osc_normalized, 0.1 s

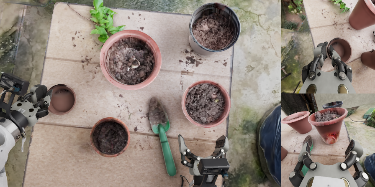R 321 -140 65, 98 14 -11, 13 -98 -14, 119. L 376 310 52, 74 -33 -59, -25 -94 21, 4. Camera 294 41 891, 14 0 -99, 14 -99 1

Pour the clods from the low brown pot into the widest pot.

[0.000, 0.000, 0.000, 0.000, 0.000, 0.000, -1.00, 0.000, 0.001, -0.019, 0.000, 0.004, -0.002, 1.00]
